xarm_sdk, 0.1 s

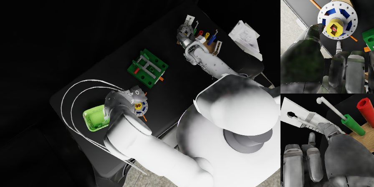R 567 -332 158, 59 -80 -5, -81 -59 -6, 18, tips -41 -82 194, -39 -108 194, -22 -78 94, -2 -80 88, 17 -86 79. L 355 192 173, -4 17 -99, 23 -96 -17, 51, tips -57 67 193, -56 129 193, -27 82 91, -7 83 86, 12 89 76. Camera 222 258 1208, 16 -11 -98, -59 -81 -1
right.set_servo_cartesian([567.4, -332.3, 157.7, -129.0, -85.2, -104.8])
right.set_gripper_position(165)
right.move_thumb(-41.5, -82.2, 193.8)
right.move_index(-38.6, -107.5, 193.6)
right.move_middle(-22.4, -78.3, 94.1)
right.move_ring(-2.3, -79.9, 88.4)
right.move_little(16.7, -85.5, 78.7)
left.set_servo_cartesian([354.6, 192.4, 172.8, -170.1, 0.1, 13.6])
left.set_gripper_position(459)
left.move_thumb(-56.6, 66.7, 192.5)
left.move_index(-56.1, 129.4, 193.4)
left.move_middle(-27.3, 81.9, 91.0)
left.move_ring(-7.3, 83.3, 86.2)
left.move_little(12.1, 88.7, 76.0)

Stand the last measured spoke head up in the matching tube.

right.set_servo_cartesian([570.3, -336.3, 157.6, -128.8, -85.1, -105.0])
right.set_gripper_position(188)
right.move_thumb(-41.1, -82.9, 193.5)
right.move_index(-38.4, -106.8, 193.3)
left.set_servo_cartesian([354.5, 192.5, 172.8, -170.1, 0.1, 13.5])
left.set_gripper_position(479)
left.move_thumb(-56.5, 66.8, 192.5)
left.move_index(-55.8, 128.7, 193.3)
